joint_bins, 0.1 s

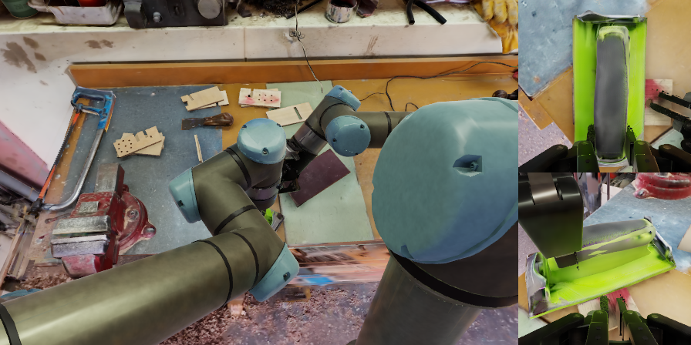R joints 87 -64 111 -107 -55 45, 441 -43 20, -38 60 -71, 85 53 0, 11. L joints 33 -79 120 -131 -91 70, 363 -23 55, 0 0 -100, 80 -60 0, 32. Camera 100 4 742, 48 -5 -87, -6 -100 2

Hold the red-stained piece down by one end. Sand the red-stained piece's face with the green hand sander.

128 128 128 128 128 128 34 129 128 128 128 128 128 1
